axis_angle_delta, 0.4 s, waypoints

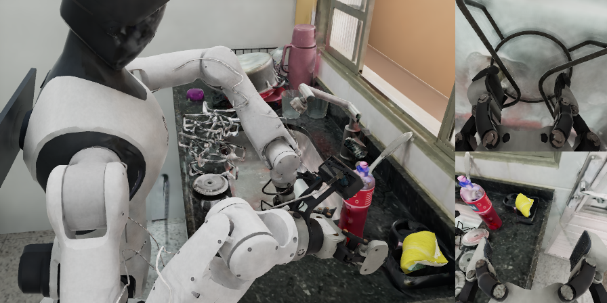R 454 -340 421, 91 27 -31, 29 -96 1, 120. L 500 169 32, 19 8 -98, 18 -98 -5, 76. Camera 150 -827 906, 13 84 -52, 99 -15 0

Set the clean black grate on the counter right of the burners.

left position: 0.0 0.2 -0.6; rotation: 0.53 0.17 0.83 0.4; gripper: 1.4
